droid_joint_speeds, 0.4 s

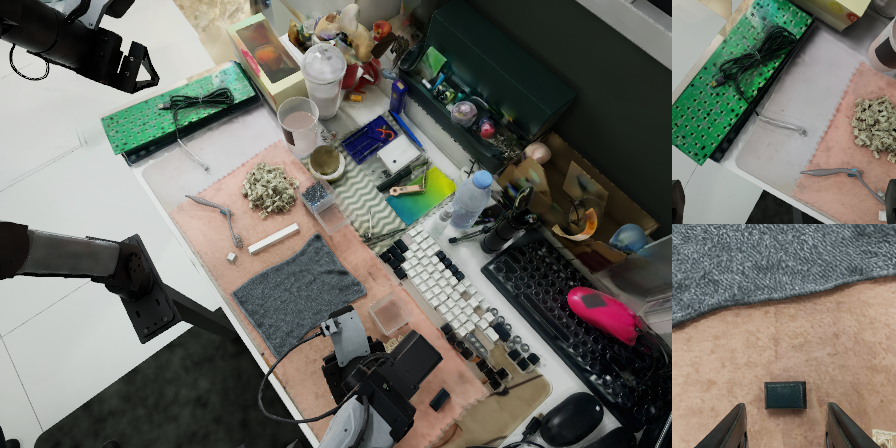R joints 11 93 52 -42 -28 -68, 265 -97 50, 1 48 -88, 99 -14 -6, 38. L joints 46 76 98 -85 5 12, 200 417 308, 38 26 -89, 55 -84 -1, 98. Camera 225 -132 785, 20 31 -93, 84 -55 0

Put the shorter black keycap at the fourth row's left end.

[0.01, -0.01, -0.01, 0.02, 0.00, 0.00, 0.60, 0.00, 0.00, 0.00, 0.00, 0.00, 0.00, 0.00]
